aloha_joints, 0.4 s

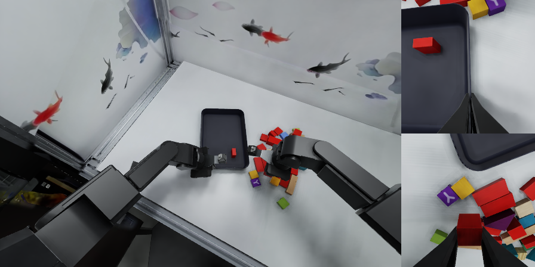R joints -11 34 37 -90 -26 37 76, 410 -219 80, 0 2 -100, 93 -38 -1, 28. L joints 18 -12 -45 69 -7 -50 -23, 434 -21 34, 6 -58 -81, -99 3 -10, 3. Torso joints 0. Base. Camera 218 24 682, 49 0 -87, 0 -100 0
[0.308, -0.206, -0.777, 1.211, -0.128, -0.879, -0.409, 0.03, -0.187, 0.590, 0.641, -1.565, -0.459, 0.648, 1.330, 0.28, 0.000, 0.000, 0.000, 0.000]

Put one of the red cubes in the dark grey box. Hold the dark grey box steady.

[0.308, -0.206, -0.777, 1.211, -0.128, -0.879, -0.409, 0.00, -0.197, 0.608, 0.659, -1.570, -0.462, 0.643, 1.326, 0.24, 0.000, 0.000, 0.000, 0.000]
